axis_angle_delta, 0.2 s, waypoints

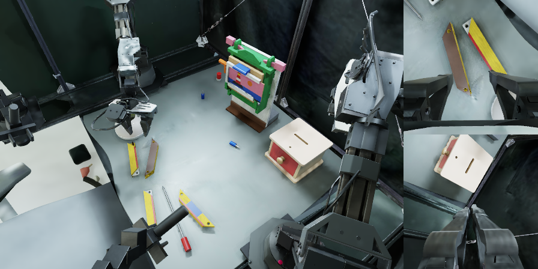R 183 -326 359, 37 27 -89, 72 52 46, 0. L -169 84 119, -17 -23 -96, -63 77 -7, 47. Camera -311 -529 794, 35 55 -76, 84 -55 -1

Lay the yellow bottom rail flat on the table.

right position: 0.2 0.0 -0.1; rotation: -0.80 0.02 -0.60 0.4
left position: 1.1 -1.1 -2.2; rotation: 0.19 0.19 0.96 7.2; gripper: 4.8
